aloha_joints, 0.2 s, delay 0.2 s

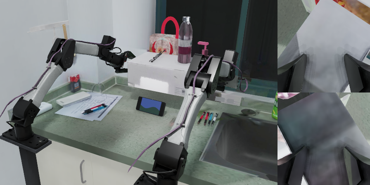R joints -3 139 119 -10 -37 87, 640 -218 179, 73 55 -41, -48 -1 -88, 65. L joints -2 143 126 -15 33 -92, 645 164 172, 69 -57 -45, 55 1 83, 66. Camera -618 -555 621, 81 45 -39, 48 -87 0
[-0.035, 2.495, 2.199, -0.269, 0.573, -1.608, 0.75, -0.058, 2.429, 2.082, -0.179, -0.639, 1.526, 0.75]

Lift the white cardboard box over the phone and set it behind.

[-0.082, 2.477, 2.066, -0.079, 0.646, -1.630, 0.76, -0.008, 2.475, 2.080, -0.092, -0.763, 1.510, 0.76]
